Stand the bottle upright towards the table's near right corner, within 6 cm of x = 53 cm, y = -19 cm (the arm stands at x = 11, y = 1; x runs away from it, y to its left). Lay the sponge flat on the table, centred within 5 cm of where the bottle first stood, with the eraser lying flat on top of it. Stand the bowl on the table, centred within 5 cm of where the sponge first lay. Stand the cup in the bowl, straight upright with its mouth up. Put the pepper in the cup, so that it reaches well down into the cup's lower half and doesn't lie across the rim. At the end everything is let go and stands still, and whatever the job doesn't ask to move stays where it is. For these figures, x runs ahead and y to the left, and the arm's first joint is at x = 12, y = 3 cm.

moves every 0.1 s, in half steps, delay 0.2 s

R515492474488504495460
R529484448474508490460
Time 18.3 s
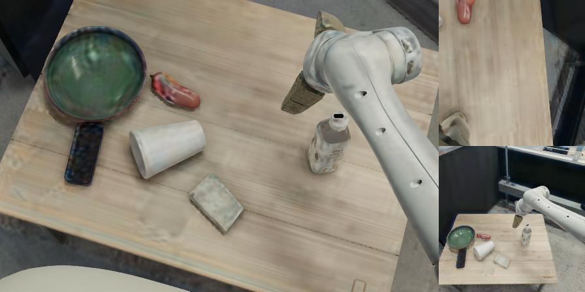C569 R542766390476585547465537414162e569686265

R527480460480506490460
R524480465480506490460
R530482450469510489460
R529478453468510487469
R523482461473508488485
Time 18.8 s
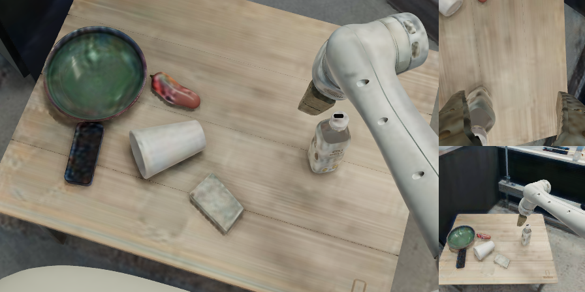C569 R548764378485594529462521410092e566681266

R518488471480506492495
R514496479485504494500
R512502479490504495500
R511504482492504496500e487482504
R512504484492502496500e487480504
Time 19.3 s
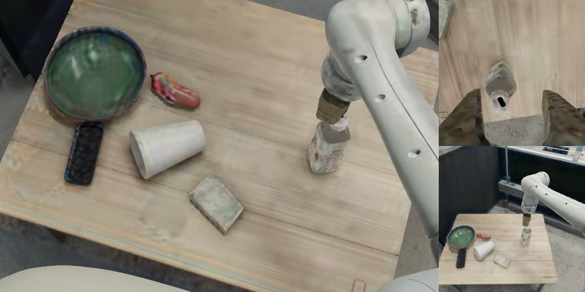C569 R554761369494599510457506410069e562678270

R511500488492502496500
R505502488493502498500
R507502489495502497500
R508504487495502497500
R505502490e485482507
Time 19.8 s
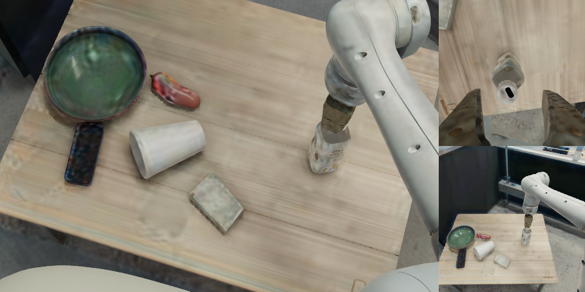C569 R556762365497600504455502411069e560676271

R503502495e485482507
R503496501
hold
hold
hold
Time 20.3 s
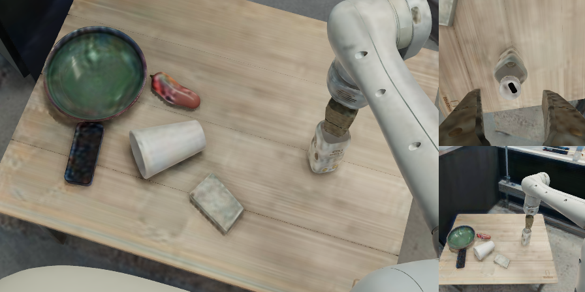C569 R557763363498600502454500411069e559674271

hold
R500524500
R500550500
R502562499
R501558497
R499538498e498506513
R499518498497500499460e495500510
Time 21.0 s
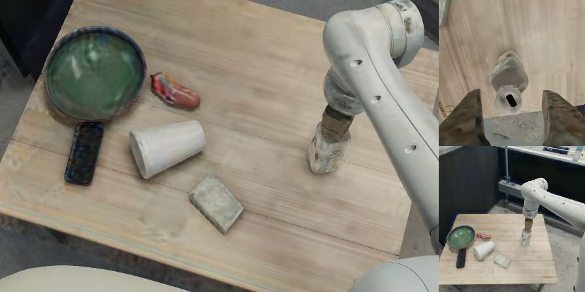C569 R557771364498600502455501411069e560676273

R502502499497500499460
R501500502500500500460
R501500502500500500465
R500500500500500500469
R501502502500500500470
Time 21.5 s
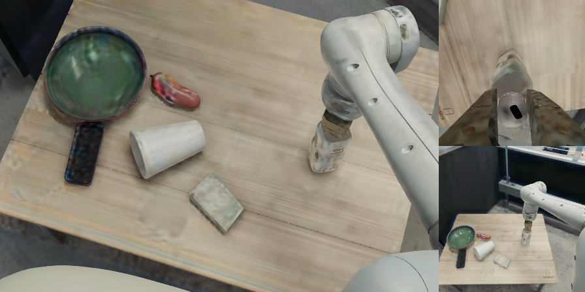C569 R557775364498600501455500411032e560676274

R501502502500500500470
R500484500
R500466500
R501454504
R501452504
R501472502
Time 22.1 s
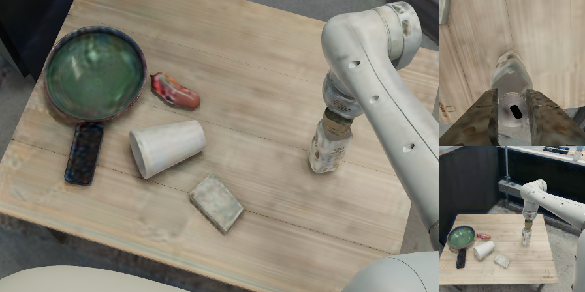C569 R557771363498600501455500411032e559675273

R501488502
hold
hold
R506496473
R511492442
R513490437
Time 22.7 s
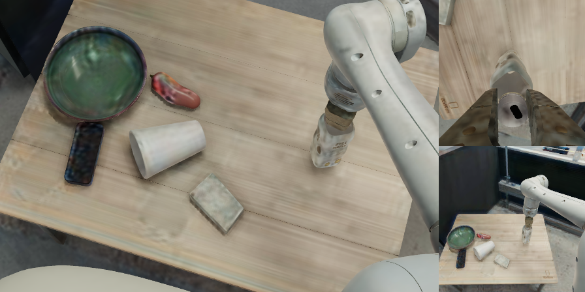C569 R557766363498600501455500411032e559673271

R515492436
R511498431
R513500431
R515500430
R514500428
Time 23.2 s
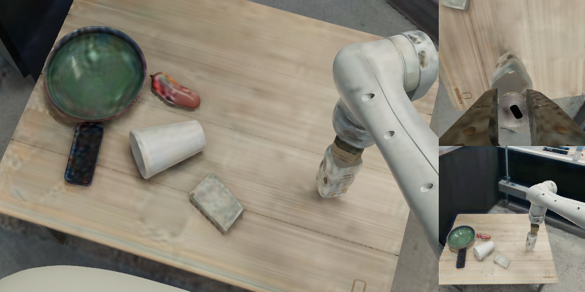C569 R559765347498600501455500411032e560667257

R513500431
R513502431
R514502428
R513502431
R513504431
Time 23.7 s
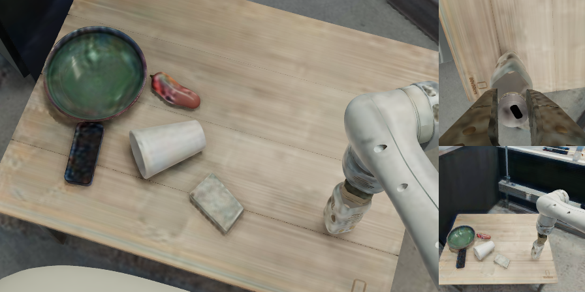C569 R562766330498600501455500411032e560662242

R513508429
R513508431
R511510442
R508512453
R507512462
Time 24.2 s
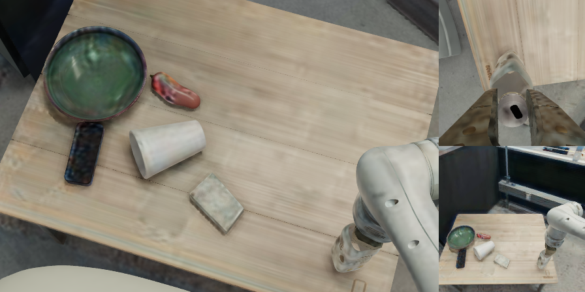C569 R565768313498600501455500411032e558659228

R505510471
R503508478
R502504487
R502508493
R499512496
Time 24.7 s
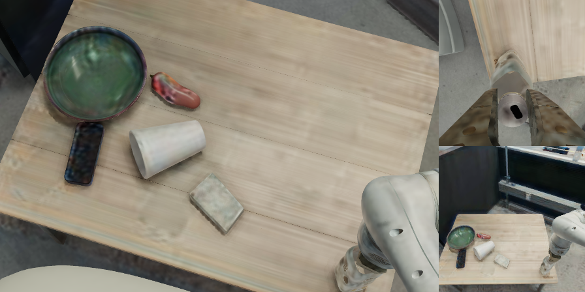C569 R566771305498600501455500411032e557657222

R500516494
R500516494
R501516496
R499512498
R499506498500500500536
